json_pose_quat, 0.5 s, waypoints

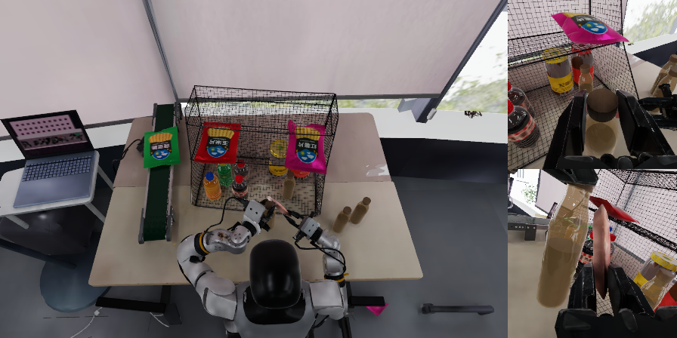R 281 -69 189, 65 76 -1, 72 -62 33, 10. L 285 -10 256, 77 -60 -19, -61 -79 1, 26. Camera -156 47 1129, 55 -1 -83, -4 -100 -1
{"right": {"position": [0.281, -0.069, 0.189], "rotation": [0.183, -0.589, -0.398, -0.680], "gripper": 0.010}, "left": {"position": [0.285, -0.010, 0.256], "rotation": [0.209, 0.730, -0.248, 0.601], "gripper": 0.026}}

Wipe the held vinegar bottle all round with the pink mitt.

{"right": {"position": [0.259, -0.050, 0.174], "rotation": [0.186, -0.598, -0.383, -0.679], "gripper": 0.000}, "left": {"position": [0.284, -0.011, 0.257], "rotation": [0.209, 0.728, -0.251, 0.602], "gripper": 0.000}}
